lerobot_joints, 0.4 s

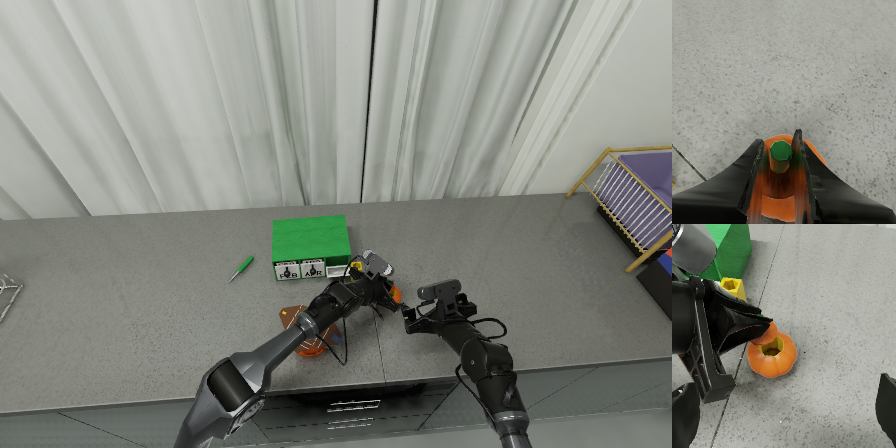R joints -4 56 -47 25 33 -27, 306 -248 177, 81 19 -56, 23 -97 -1, 94. L joints -51 126 -114 0 28 -5, 408 -192 96, 52 -62 -58, -77 -64 0, 11. Camera -50 -27 854, 66 -4 -75, -7 -100 0
{"right_j1.pos": -4.1, "right_j2.pos": 55.8, "right_j3.pos": -47.4, "right_j4.pos": 25.2, "right_j5.pos": 33.2, "right_j6.pos": -26.7, "right_grip.pos": 94, "left_j1.pos": -50.9, "left_j2.pos": 126.2, "left_j3.pos": -114.1, "left_j4.pos": -0.5, "left_j5.pos": 27.9, "left_j6.pos": -4.5, "left_grip.pos": 11}

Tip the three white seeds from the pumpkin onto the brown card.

{"right_j1.pos": 1.1, "right_j2.pos": 64.5, "right_j3.pos": -38.5, "right_j4.pos": 15.3, "right_j5.pos": 7.7, "right_j6.pos": -15.0, "right_grip.pos": 96, "left_j1.pos": -45.7, "left_j2.pos": 114.9, "left_j3.pos": -102.6, "left_j4.pos": -1.6, "left_j5.pos": 28.3, "left_j6.pos": -3.2, "left_grip.pos": 0}
